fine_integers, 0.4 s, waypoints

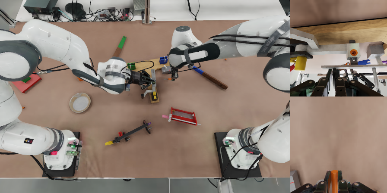R 404 -160 68, -26 -1 -97, -97 -4 26, 13. L 360 -25 104, 3 -86 -51, 100 4 -1, 7. Camera -53 19 934, 35 1 -94, 0 -100 -1
40417,-15975,6761,21209,-20393,-2700,1330,35999,-2502,10374,15526,16259,-8946,690

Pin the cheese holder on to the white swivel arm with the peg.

40453,-12773,6429,21096,-20430,-2613,21,35999,-2502,10374,15564,16123,-8955,40
